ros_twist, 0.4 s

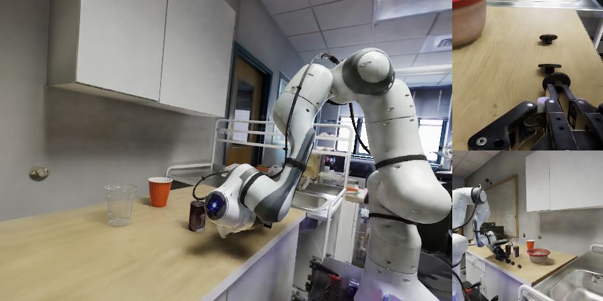R 385 -11 164, 0 -92 -39, -100 0 0, 12. Camera 85 741 464, 54 -84 -6, -83 -54 9

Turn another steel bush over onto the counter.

twist: {linear: {x: 0.002, y: 0.118, z: 0.019}, angular: {x: 0.00, y: 0.00, z: 0.00}}
gripper: {position: 0.046}
